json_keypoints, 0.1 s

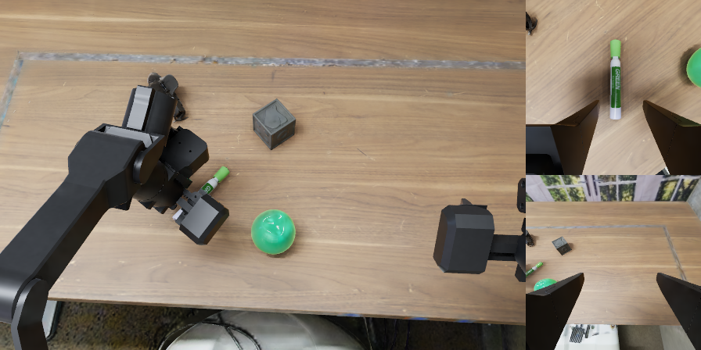R 356 -249 274, 75 0 -66, 0 -100 0, 86. L 447 136 60, 23 -20 -95, -61 -79 2, 51. Camera 151 0 758, 44 2 -90, 4 -100 -1
{"right": {"points": [265.9, -248.8, 353.2, 356.2, -196.1, 273.9, 355.7, -302.1, 273.6]}, "left": {"points": [419.5, 160.2, 173.8, 425.2, 107.7, 60.3, 469.0, 163.9, 58.9]}}

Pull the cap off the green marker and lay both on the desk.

{"left": {"points": [423.2, 161.6, 159.3, 427.5, 107.4, 45.8, 474.1, 167.3, 44.3]}}
